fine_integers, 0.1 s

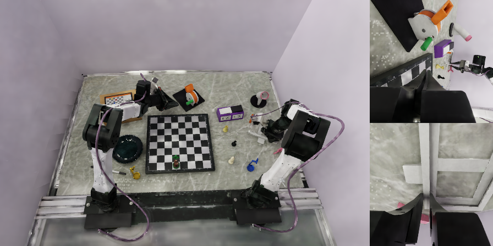R 287 -442 20, 10 24 -97, 90 -43 -1, 11. L 460 29 102, 49 -76 -42, 0 -49 87, 0. Camera -173 22 953, 52 -4 -86, -4 -100 2
28737,-44238,2048,-25153,-15870,-3246,1073,45965,2941,10186,20255,3102,5289,0

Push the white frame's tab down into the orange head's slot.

29004,-43813,6433,-25067,-16005,-3397,0,45965,2942,10190,20281,3098,5273,22
